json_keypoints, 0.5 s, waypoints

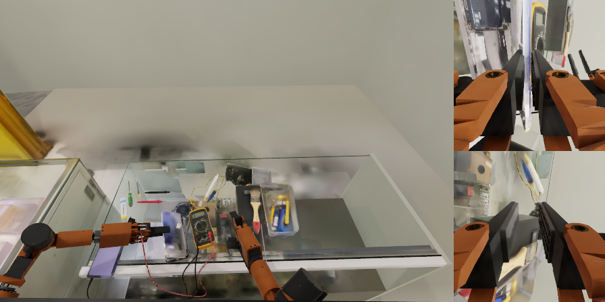R 407 -24 157, 84 25 -47, 45 15 88, 20. L 379 212 117, 28 -87 -41, 12 -39 91, 6. Base. Camera 59 1 830, 70 0 -71, 1 -100 0
{"right": {"points": [305.6, -54.3, 213.5, 398.0, -26.7, 139.3, 416.0, -20.7, 174.7]}, "left": {"points": [345.8, 316.1, 165.2, 381.0, 206.7, 128.4, 377.9, 216.6, 104.8]}, "base": [0.0, 0.0, 0.000]}

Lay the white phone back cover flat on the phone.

{"right": {"points": [305.6, -54.3, 213.4, 397.7, -26.9, 138.5, 416.3, -20.7, 175.3]}, "left": {"points": [343.2, 324.2, 146.1, 378.4, 215.2, 108.0, 375.3, 224.9, 85.6]}, "base": [-0.2, 0.1, -0.001]}
